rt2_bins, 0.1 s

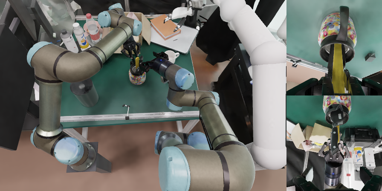R 445 -79 325, 77 47 -44, -53 85 -3, 88. L 540 -19 195, -60 -34 -73, 53 -85 -4, 24. Camera -159 -33 1054, 46 -2 -89, -5 -100 0

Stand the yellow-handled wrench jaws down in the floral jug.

0 128 128 128 128 128 128 1 128 128 126 127 129 128 255
